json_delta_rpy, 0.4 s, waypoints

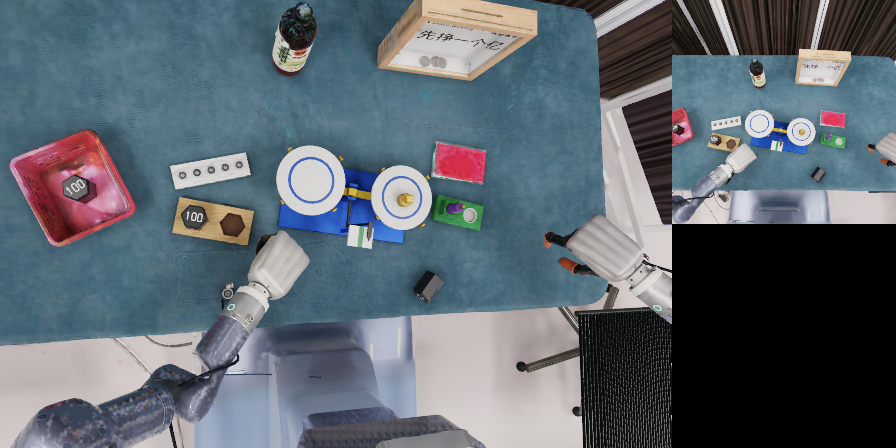R 325 -374 152, -18 19 -97, 72 69 0, 33, tips -14 95 124, -27 129 139, -29 76 89, -43 78 74, -58 79 61. L 317 139 13, -10 -8 -99, 65 -76 0, 25, tips 5 95 119, 26 118 142, 23 80 76, 40 82 68, 57 81 60. Camera 350 246 894, 5 -25 -97, -3 -97 25

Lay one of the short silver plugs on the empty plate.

{"right": {"position": {"x": 0.1, "y": 0.1, "z": 0.1}, "rotation": {"roll": 0.0, "pitch": 0.0, "yaw": -0.1}, "grip": 0.38, "thumb": {"thumb_x": 0.2, "thumb_y": 0.5, "thumb_z": -0.6}, "index": {"index_x": 0.0, "index_y": -0.8, "index_z": -0.1}}, "left": {"position": {"x": -0.5, "y": -0.2, "z": -1.6}, "rotation": {"roll": 0.0, "pitch": 0.0, "yaw": 0.1}, "grip": 0.00, "thumb": {"thumb_x": -0.9, "thumb_y": 1.8, "thumb_z": -3.0}, "index": {"index_x": -0.2, "index_y": -2.7, "index_z": -0.9}}}
